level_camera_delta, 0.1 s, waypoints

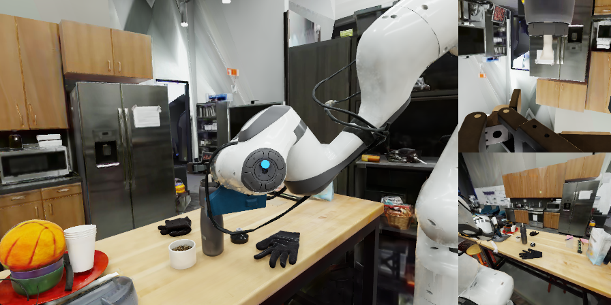R -51 130 707, -30 14 94, -95 0 -30, 88. Camera 432, -1 14 99, 100 4 0

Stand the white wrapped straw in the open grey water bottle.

R511500500500501500500
